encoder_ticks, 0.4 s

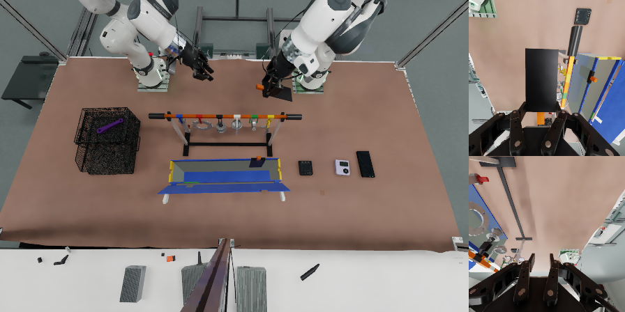R joints 66 -28 -11 -149 29 148 124, 255 -83 354, 0 59 -81, -100 1 1, 38. L joints -56 -17 16 -123 -13 120 -128, 373 148 415, 1 -35 -94, 100 1 1, 66. Camera 868 27 1050, -31 0 -95, -1 100 0
2804,1727,1928,358,2381,3732,3456,38,1410,1849,2234,644,1905,3408,593,66

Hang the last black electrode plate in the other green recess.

2804,1726,1928,358,2381,3732,3456,38,1379,1831,2197,582,1849,3506,548,27
